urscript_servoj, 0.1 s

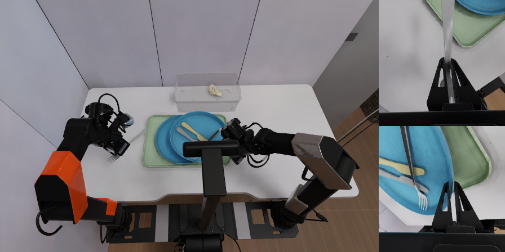R joints 49 93 -56 23 -2 92, 219 -89 69, 31 33 -89, -62 -64 -46, 8. L joints -3 79 -68 56 -13 36, 226 282 138, 29 -23 -93, -64 -77 -1, 8. Camera -156 49 843, 55 -1 -84, -2 -100 -1
servoj([0.8606, 1.6269, -0.9824, 0.4058, -0.0431, 1.6067]) # right
rq_move(235) # right
servoj([-0.0490, 1.3852, -1.1782, 0.9822, -0.2217, 0.6278]) # left
rq_move(235) # left

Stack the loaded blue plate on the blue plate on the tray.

servoj([0.9185, 1.7783, -1.1454, 0.4119, -0.0479, 1.6034]) # right
rq_move(255) # right
rq_move(255) # left
